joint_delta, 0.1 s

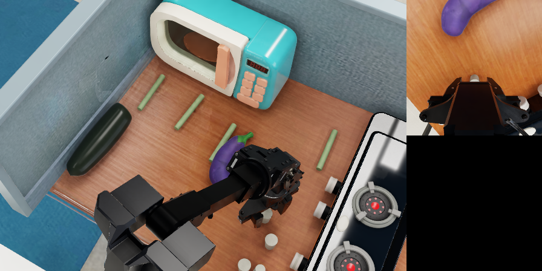R joints -13 20 19 -2 49 -74, 318 -76 34, 1 0 -100, 88 -48 1, 38. Camera -11 -160 857, 42 25 -87, 51 -86 0

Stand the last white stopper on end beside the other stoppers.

R497508505499490503497
